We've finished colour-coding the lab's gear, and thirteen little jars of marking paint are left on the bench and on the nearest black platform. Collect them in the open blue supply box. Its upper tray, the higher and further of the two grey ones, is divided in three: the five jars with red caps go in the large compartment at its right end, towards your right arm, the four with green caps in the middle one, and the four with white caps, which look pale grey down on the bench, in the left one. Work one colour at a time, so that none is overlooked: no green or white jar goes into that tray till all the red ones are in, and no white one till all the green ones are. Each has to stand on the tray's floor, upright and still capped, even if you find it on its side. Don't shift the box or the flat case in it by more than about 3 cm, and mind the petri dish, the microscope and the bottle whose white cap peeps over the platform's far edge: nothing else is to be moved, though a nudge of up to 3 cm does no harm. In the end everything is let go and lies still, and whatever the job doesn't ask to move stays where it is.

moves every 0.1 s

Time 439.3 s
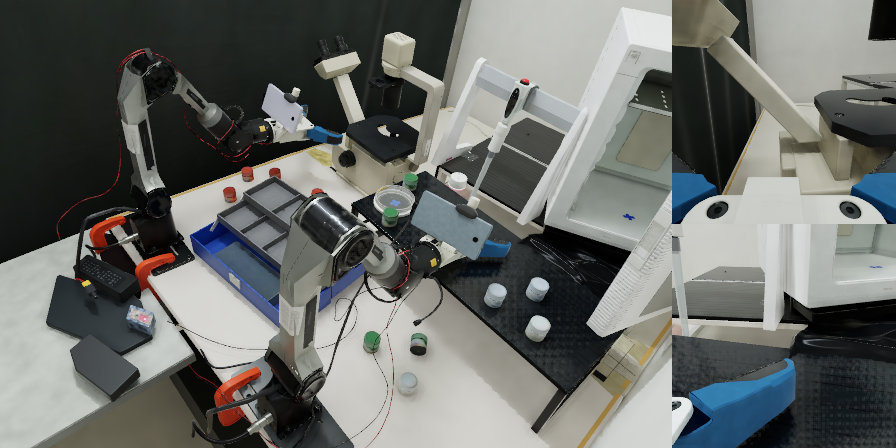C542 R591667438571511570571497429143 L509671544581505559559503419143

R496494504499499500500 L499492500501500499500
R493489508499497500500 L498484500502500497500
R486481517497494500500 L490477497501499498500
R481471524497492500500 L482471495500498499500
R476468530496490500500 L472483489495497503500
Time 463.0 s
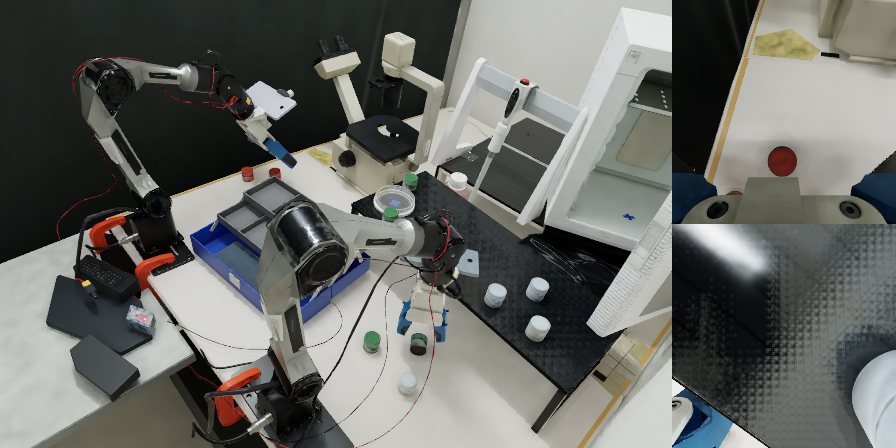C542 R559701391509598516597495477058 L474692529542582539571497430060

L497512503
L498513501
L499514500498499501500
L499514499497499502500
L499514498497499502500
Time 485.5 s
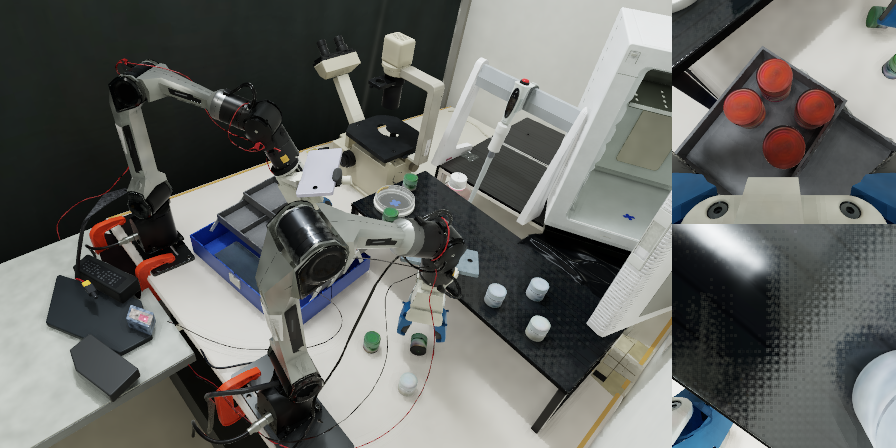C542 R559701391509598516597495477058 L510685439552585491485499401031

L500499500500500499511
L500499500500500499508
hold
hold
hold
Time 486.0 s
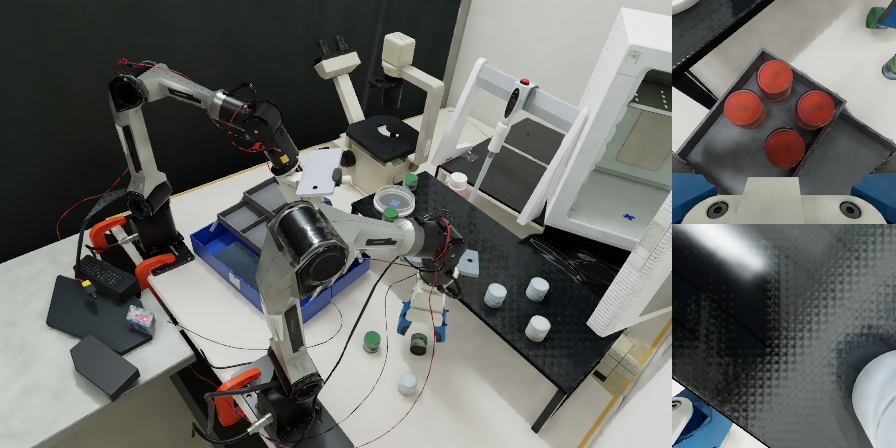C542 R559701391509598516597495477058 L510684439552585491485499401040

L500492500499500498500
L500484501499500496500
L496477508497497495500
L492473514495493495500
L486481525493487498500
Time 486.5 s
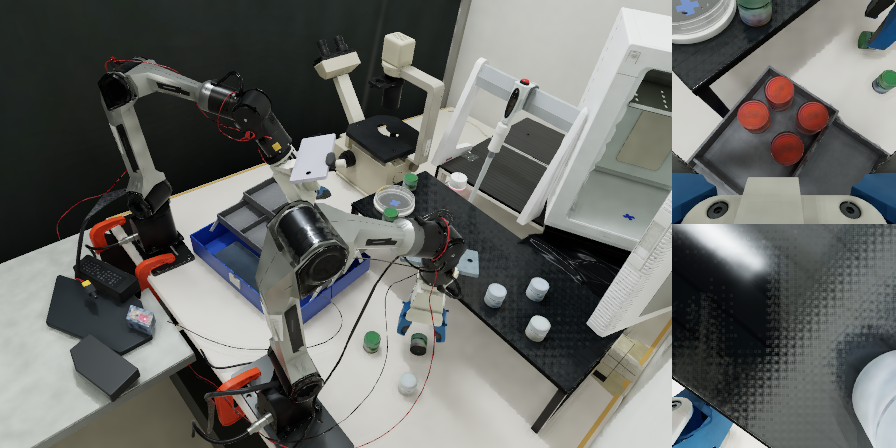C542 R559701391509598516597495477058 L509676441559580491488497401040

L480491534492481502500
L476500539491479504500
L474504539491478505500
L474505539491477505500
L474505538490477505500
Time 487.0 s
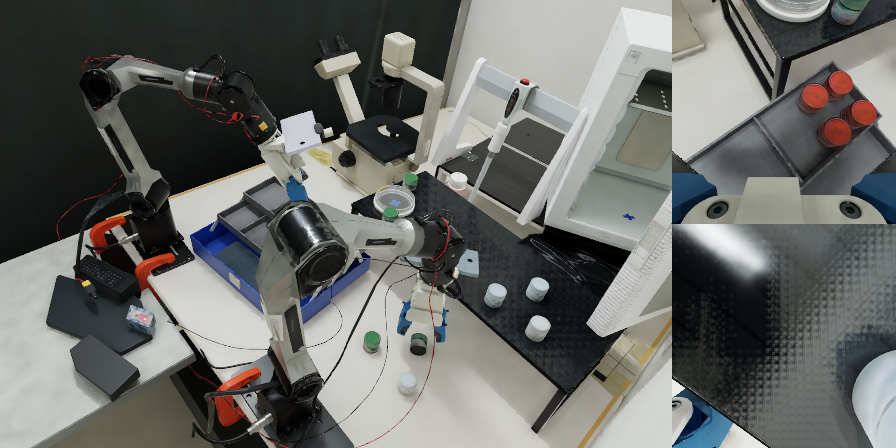C542 R559701391509598516597495477058 L501674456559581499518486403040

L474505538491477505500
L473505537491477505500
L473505537491476505506
L473506536491475505506
L473506535491475504506
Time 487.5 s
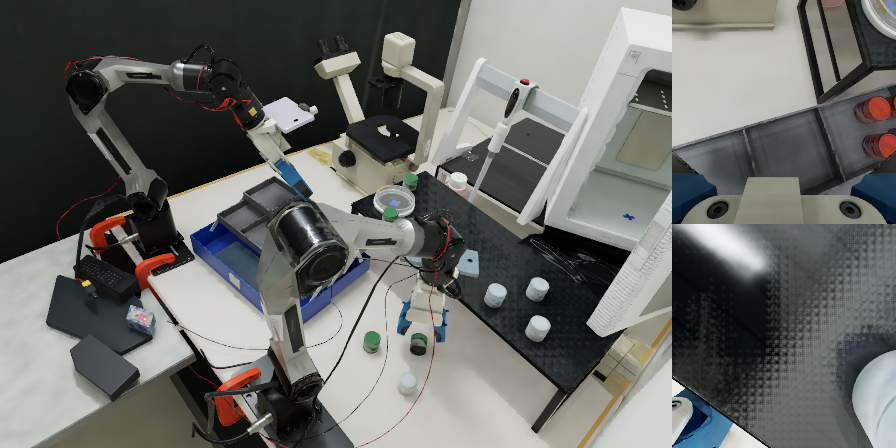C542 R559701391509598516597495477058 L491674472554584509549477416047

L473507535491476504500
L473507535492476505505
L473507534492476505500
L473507532492475505505
L474508532492475505500
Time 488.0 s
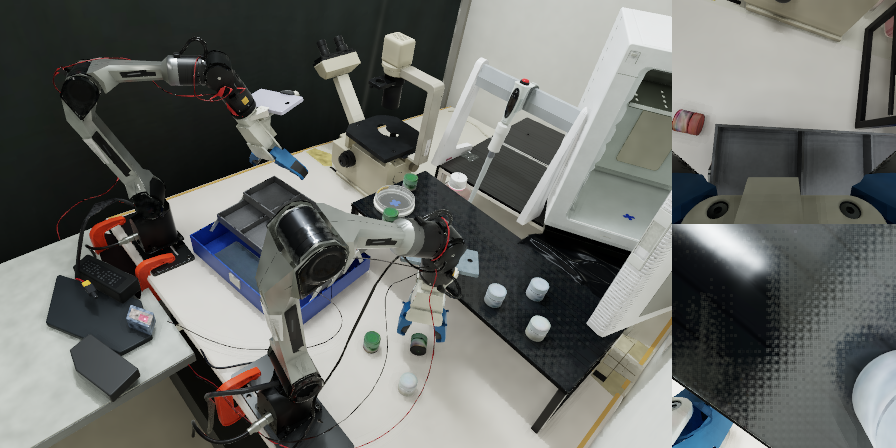C542 R559701391509598516597495477058 L483676485547587516572472437054

L474509532492475505505
L474510532493476505500
L476510531493476504500
L478510528493477504500
L484508519495484503500
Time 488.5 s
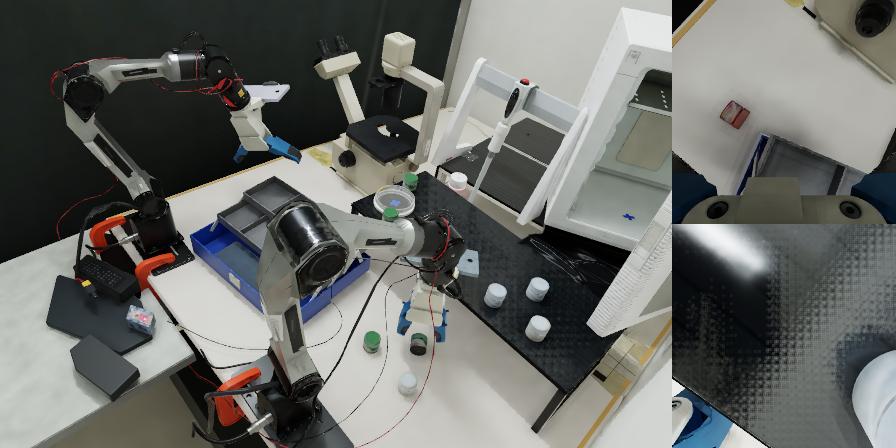C542 R559701391509598516597495477058 L474678498537590523590471467058

L486508515496487504500
L487508514496488504500
L489508511496490504500
L491507511496491503500
L492506511496491503500
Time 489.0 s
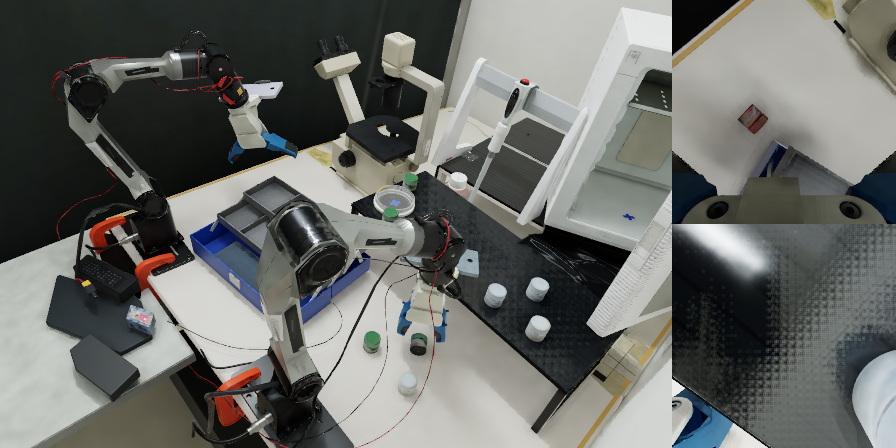C542 R559701391509598516597495477058 L470680503532592525594472483058

L494505508497493503500
L494505506497494503500
L493505507497494503500
L493505507497494502500
L493505507497493502500
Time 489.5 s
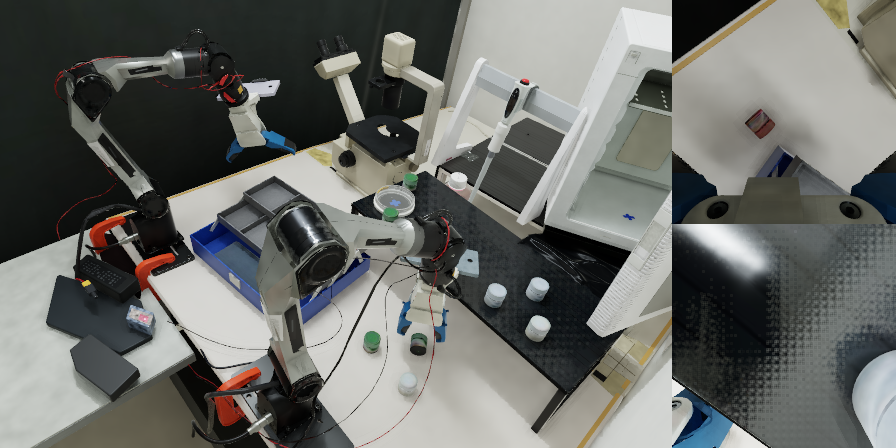C542 R559701391509598516597495477058 L468681506529592525596473490058

L494506507497494502500
L494506506497494503500
L495505504497495503500
L496504502498497502500
L497503502498498502500
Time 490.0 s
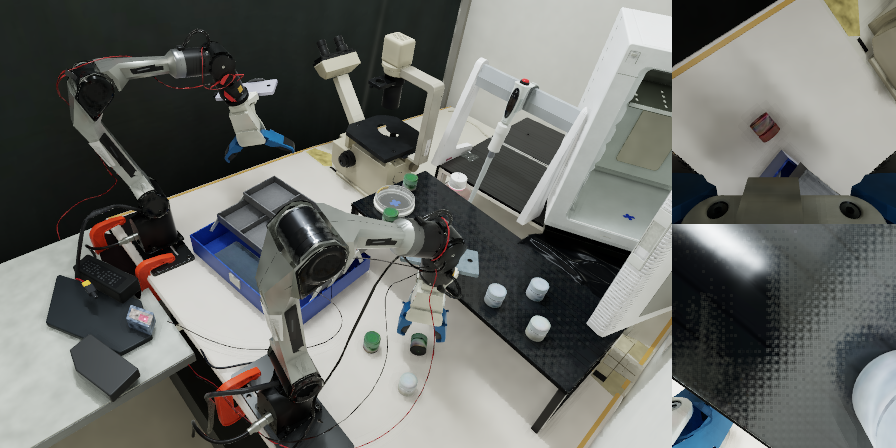C542 R559701391509598516597495477058 L467682508527593525596473496058

L497503501498498502500
L497503501
L497503501
L498503500
L499502500
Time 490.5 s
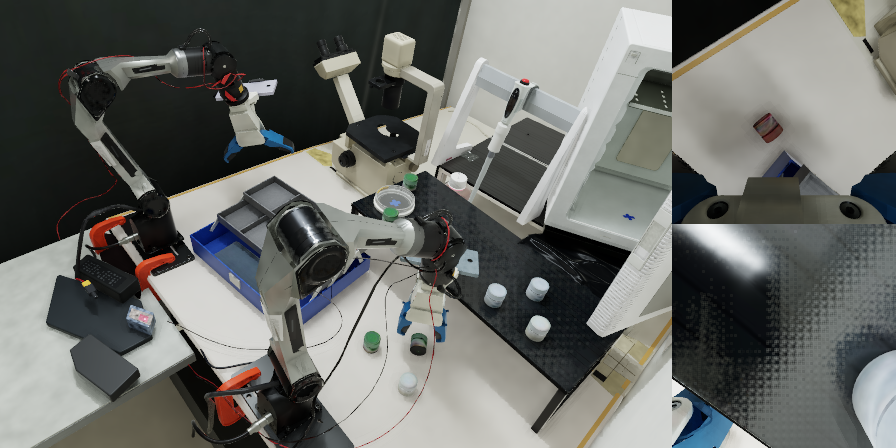C542 R559701391509598516597495477058 L466682508525594525597475497058

hold
hold
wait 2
L500500500497488497500
L500500500493476493500
L500500500488459489500
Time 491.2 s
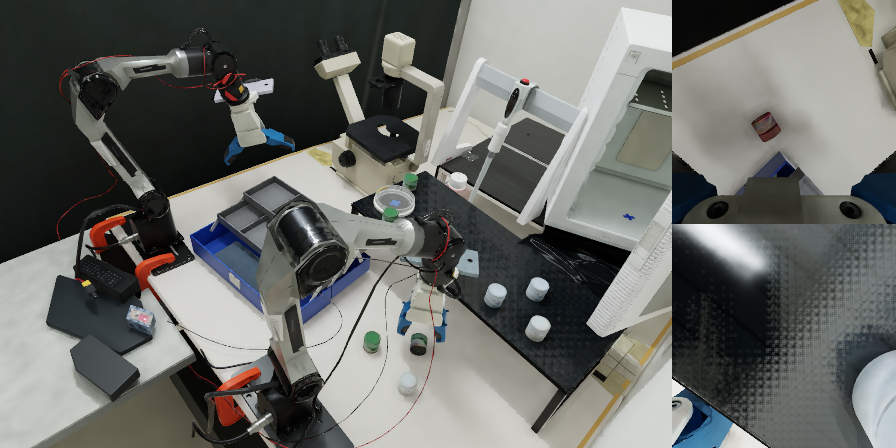C542 R559701391509598516597495477058 L466683509524594524595472514058

L499500499485448485500
L500499498484441483500
L501499498484439482500
L503498498484439481500
L504497498484439481500
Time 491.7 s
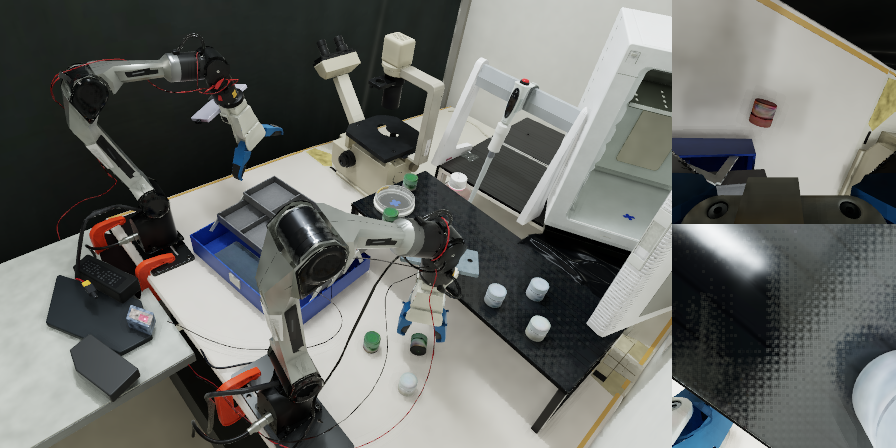C542 R559701391509598516597495477058 L464684509522595524544469584058

L504497499484439481500
L504497499485439481500
L503497500485439481500
L503496501485439481500
L503496501485439481500
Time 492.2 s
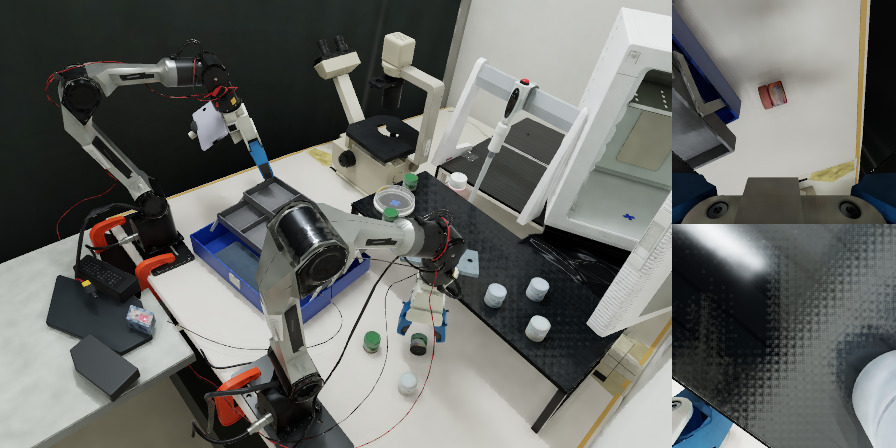C542 R559701391509598516597495477058 L464684508523595523454490588058

L503496501486440481500
L503497501486440481500
L503498501485440482500
L503498501485439482500
L504498501485440482500
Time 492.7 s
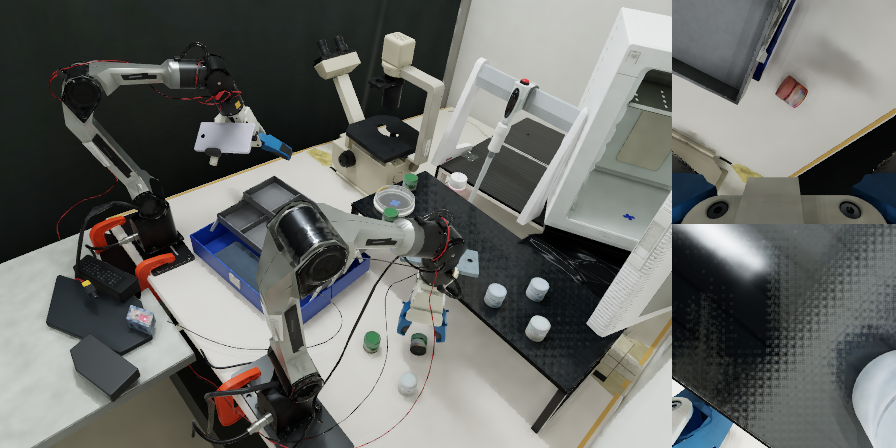C542 R559701391509598516597495477058 L464683508524594524404520519058

L504497501487448485500
L502498501489456487500
L502503499492471493500
L503509498493481498500
L504516496493485502500
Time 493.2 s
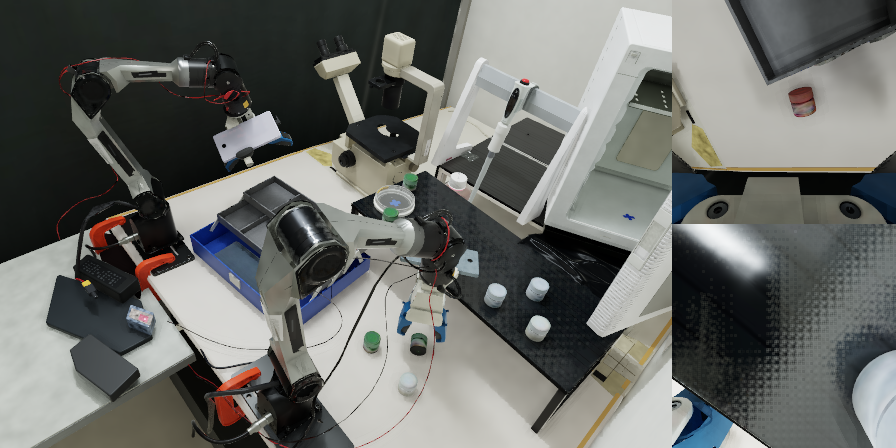C542 R559701391509598516597495477058 L465685507522595523411529465058

L504522494491484504500
L504524493490483504500
L504523493491484504500
L503515495494489502500
L502512496495491502500
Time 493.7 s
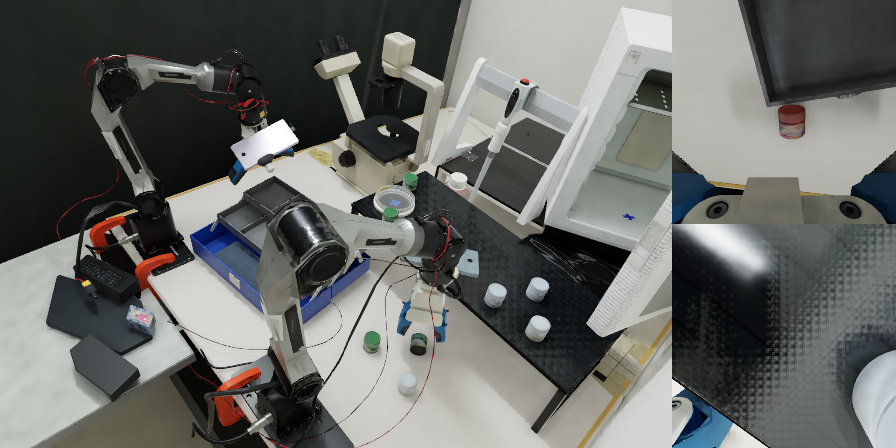C542 R559701391509598516597495477058 L467693506513598516419520445058

L503511496495492502500
L502508497497494501500
L501508497497496501500
L501508498498497501500
L501506498
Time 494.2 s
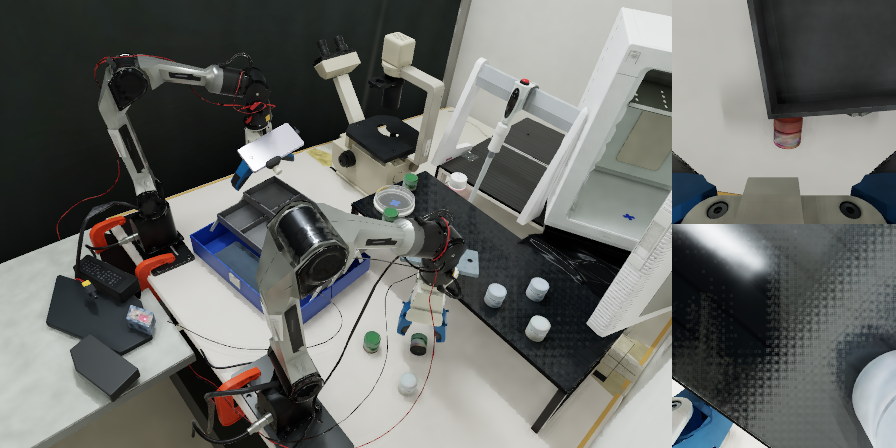C542 R559701391509598516597495477058 L467697505509599513423515438058

L502505499499499501500
L502506500
L502507500
L502507500499500501500
L502507500
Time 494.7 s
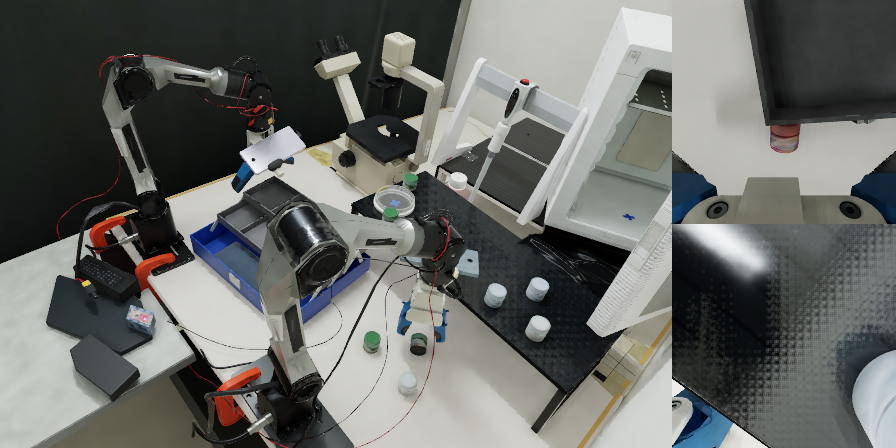C542 R559701391509598516597495477058 L467699505507599512424513436058

L502506500
L502503500
L502502500
L502502500
L502501499
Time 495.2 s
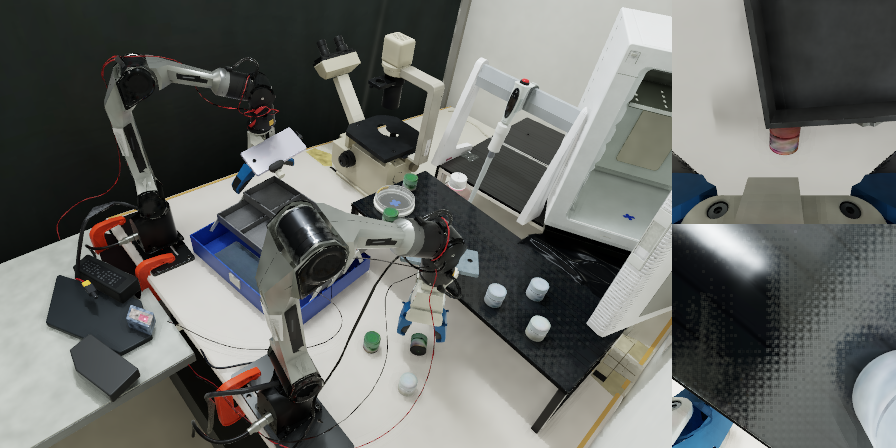C542 R559701391509598516597495477058 L467700505506599511424512436058

L502501499
L501501499
hold
hold
hold
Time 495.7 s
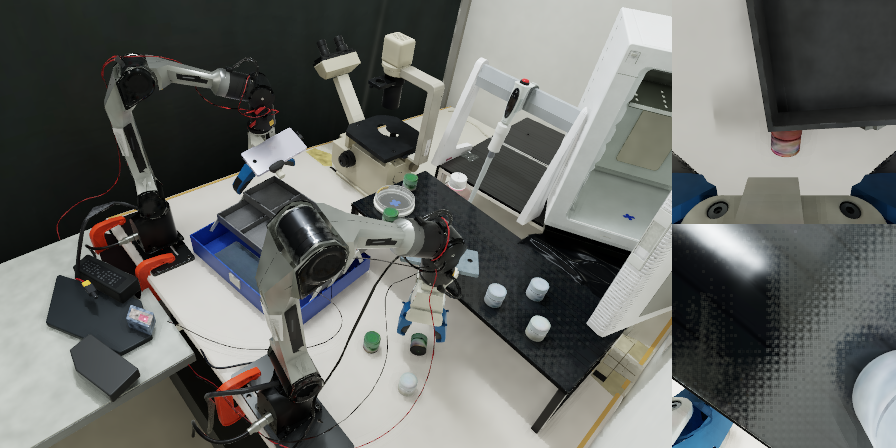C542 R559701391509598516597495477058 L468700505507599511424512436058

hold
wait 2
L501510501499501501500
L501521501498501503500
L500526502497500504500
L500527502497500504500
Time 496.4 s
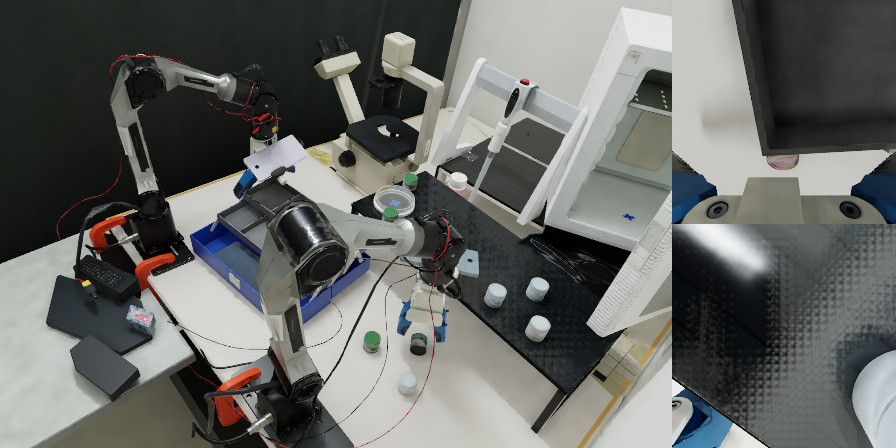C542 R559701391509598516597495477058 L468707505504600509424509436058

L500519501498500503500
L500512501
L499506501
L499503501
L499502501
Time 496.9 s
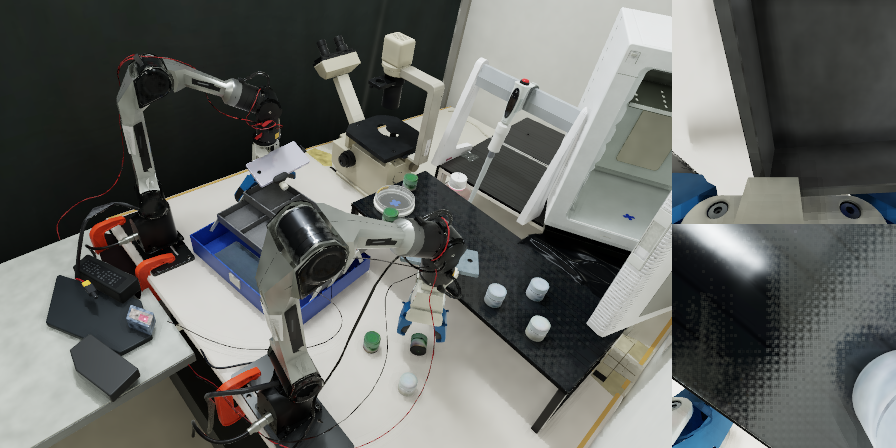C542 R559701391509598516597495477058 L468710505502600508424507436058

hold
hold
hold
L499500500500500500460
L499500500500500500460
L500500500500500500460
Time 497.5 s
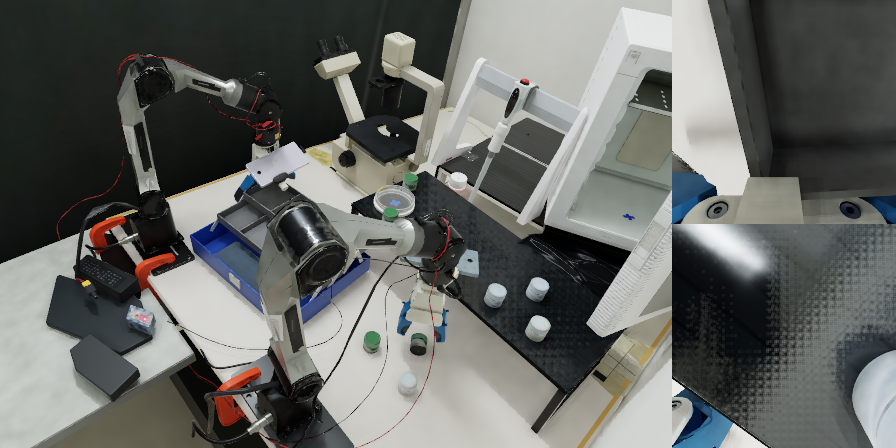C542 R559701391509598516597495477058 L468711505502600508424506436030

L500499500500500500470
L500499500500500500471
L500499500500500500471
L502492502501500498490
L505484504502500495490
L514469512499500489490
L523454521496500483490
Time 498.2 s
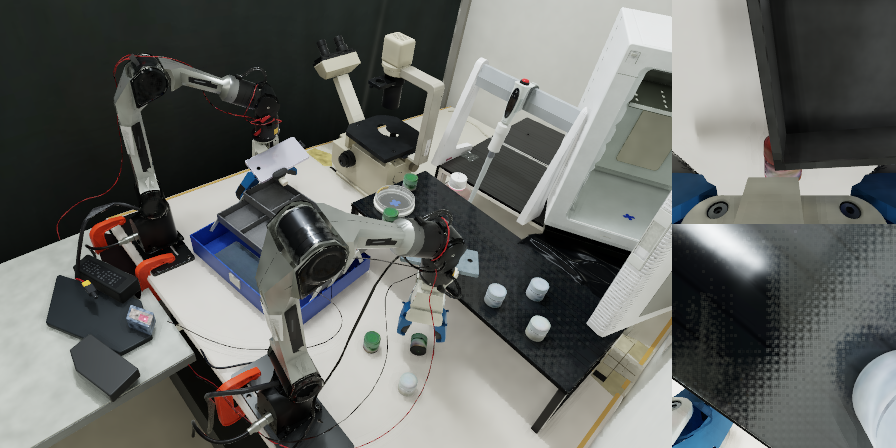C542 R559701391509598516597495477058 L469708506505600508424509436030

L529452519493500481490
L530455513491501481490
L530462498489502481490
L531465488488502481490
L530467478487502481490
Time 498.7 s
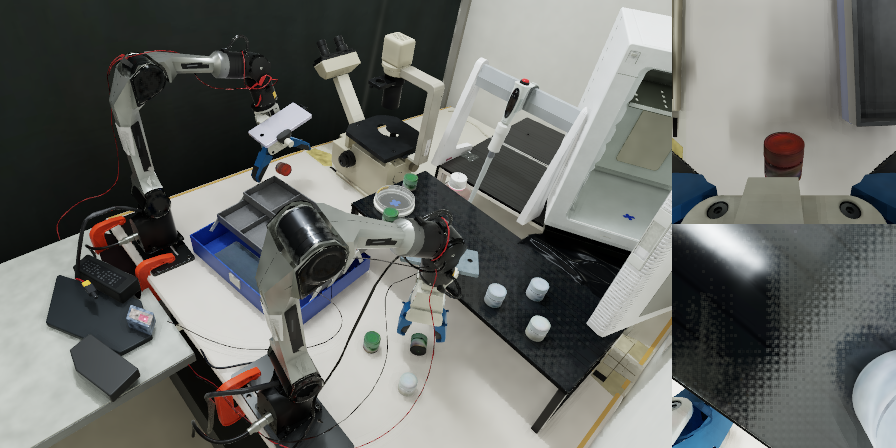C542 R559701391509598516597495477058 L482693510533594492428519433030

L529467473487502481490
L527468469487502481490
L525469467487502482490
L522472464487503483490
L521475462487503484490
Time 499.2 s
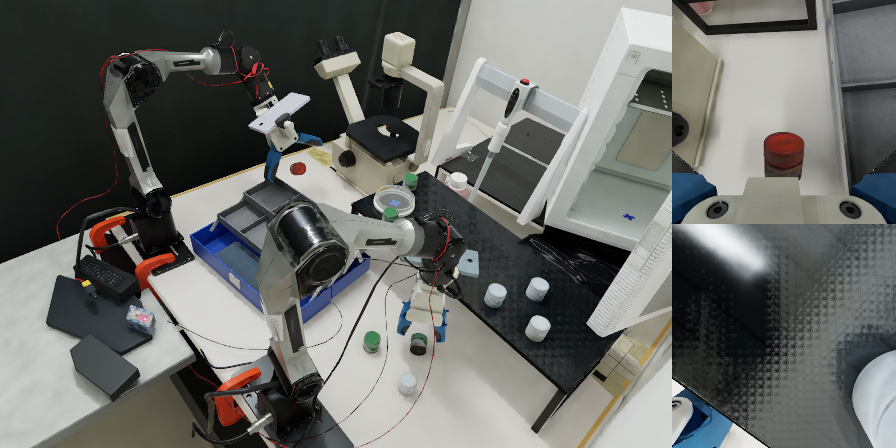C542 R559701391509598516597495477058 L492683498553581475432523430030

L519476460486503484490
L519475460486502484490
L518475460486502484490
L518475460486502484490
L518477461486501484490
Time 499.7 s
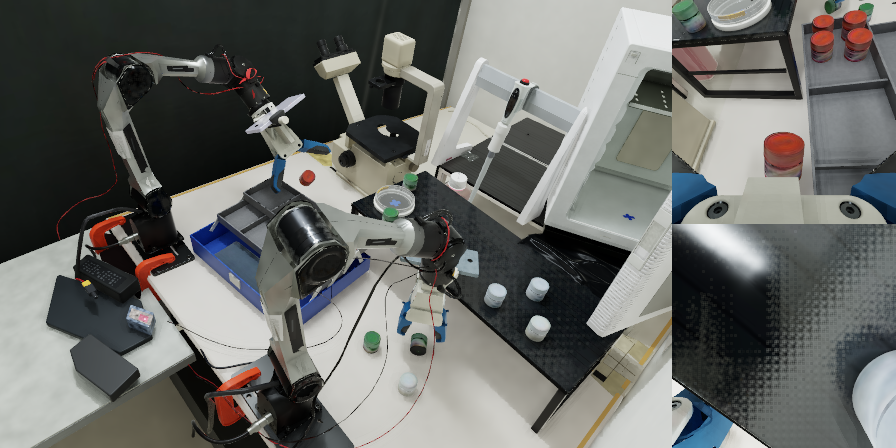C542 R559701391509598516597495477058 L498677481566562458434520428030

L518478461486501484490
L517481461487500484490
L516483459487501484490
L514484457487501485490
L514485456487501485490
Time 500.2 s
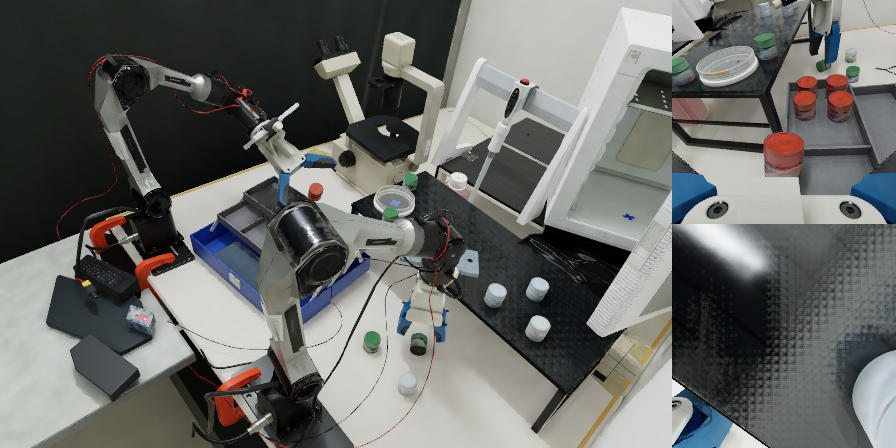C542 R559701391509598516597495477058 L503674467574542448437517424030

L513486456487501485490
L512487456487501486490
L511489460488500487490
L509501472490500494490
L507509484492500499490
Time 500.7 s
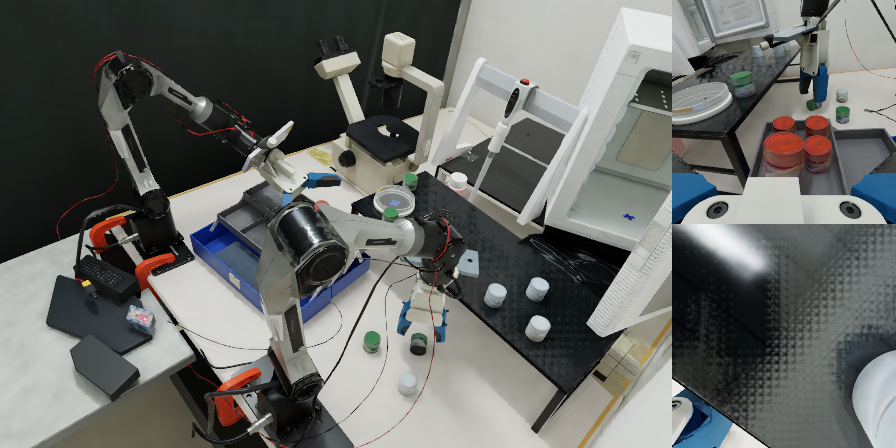C542 R559701391509598516597495477058 L507674450579522442439514422030

L505512491493501503490
L503511493494501503490
L501508493495502503490
L501506493496502502490
L501501494497501501490
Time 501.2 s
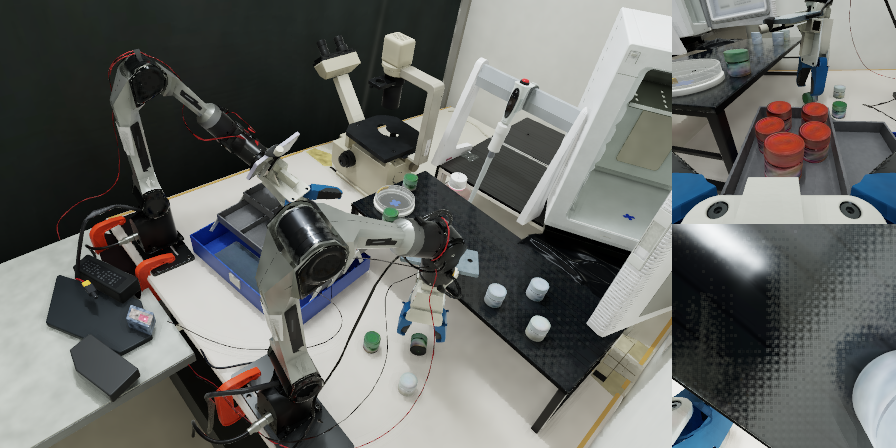C542 R559701391509598516597495477058 L508680449577523441439506421030

L501500494497501500490
L501501494497501500490
L501501494496501501490
L500501494497502501490
L500501494497502501490
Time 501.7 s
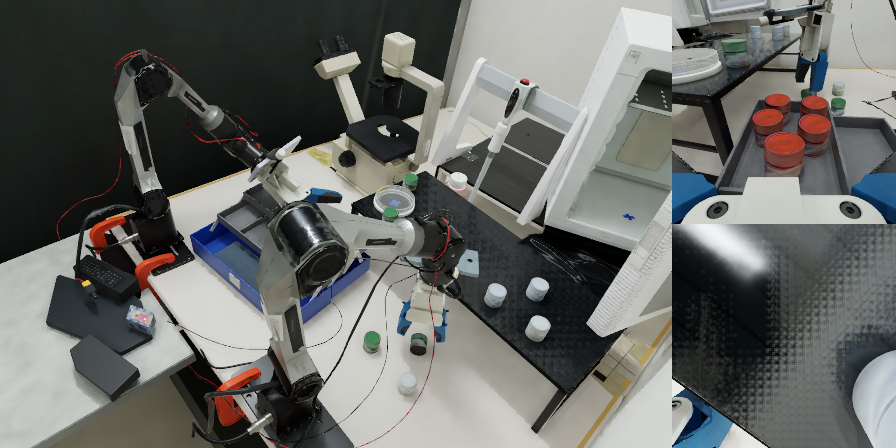C542 R559701391509598516597495477058 L508683449577524441438503421030

L500499494497502500490
L500496494497501499490
L501494495
L500495495
L500495495
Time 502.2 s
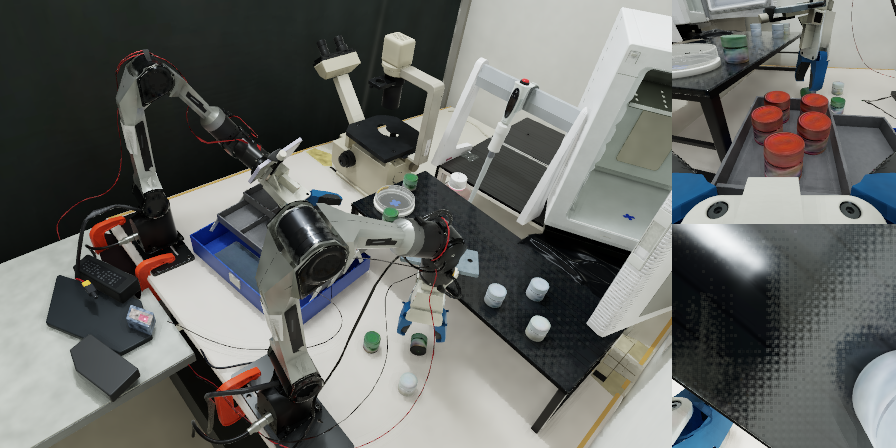C542 R559701391509598516597495477058 L508684449577524441438501421030

L500495495
L500495495
L500495496
L500497497
L500498498
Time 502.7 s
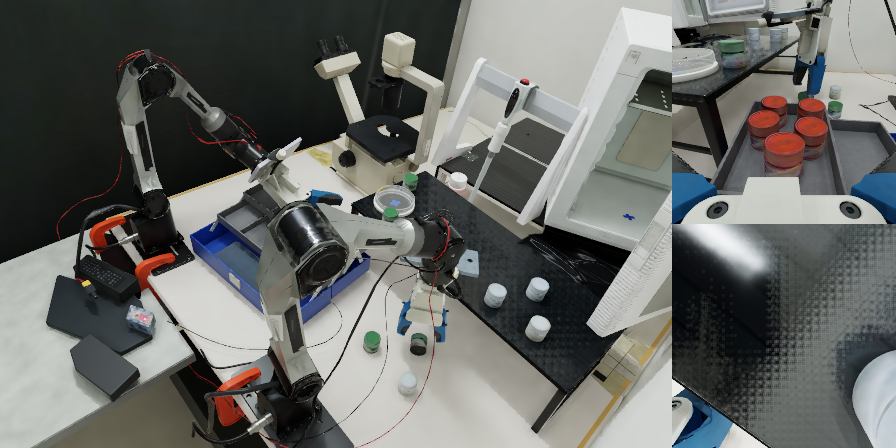C542 R559701391509598516597495477058 L508683448576522440438501422030

hold
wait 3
R500509502 L500500500501500500514
R501517504 L500500500501500500511
R502521504 L500500501500500500508
R502520504
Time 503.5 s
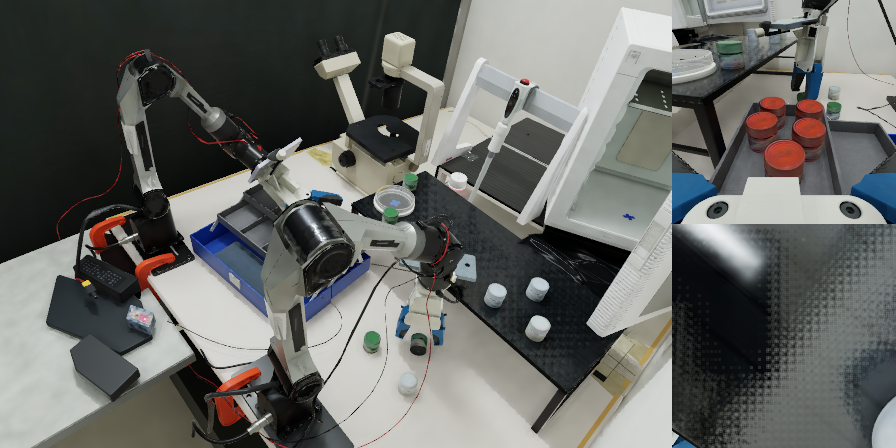C542 R559706392508598516597495478058 L508682447576522439438501422040

R502512503 L500492502502500498500
R501506502 L500484503504499495500
R501502501 L500474510504497494500
R501502501 L499468516502495494500
L498472529499492497500
